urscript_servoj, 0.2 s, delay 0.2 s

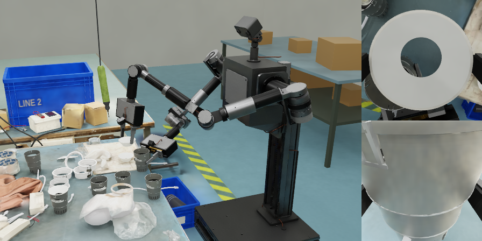R joints 141 -97 -142 -77 2 43 35, 679 150 96, 80 55 -24, 57 -82 -1, 60. L joints -160 -106 131 -54 -27 112 -62, 739 128 201, 16 6 -99, 31 -95 -1, 74. Torso joints 495. Base. Head 8 40. Camera 1060 1722 870, -32 -88 -34, -94 34 0
servoj([2.4551, -1.6869, -2.4856, -1.3404, 0.0329, 0.7439, 0.6056]) # right
rq_move(70) # right
servoj([-2.7957, -1.8524, 2.2817, -0.9477, -0.4771, 1.9569, -1.0880]) # left
rq_move(26) # left
set_torso([0.495])
set_base([0.000, 0.000, 0.0000])
set_head([0.1425, 0.6986])

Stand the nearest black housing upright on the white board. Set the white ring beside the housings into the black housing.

rq_move(105) # right
servoj([-2.7975, -1.8406, 2.2973, -0.9631, -0.5063, 1.9654, -1.1193]) # left
rq_move(63) # left
set_base([0.000, 0.000, 0.0004])
set_head([0.1407, 0.6975])
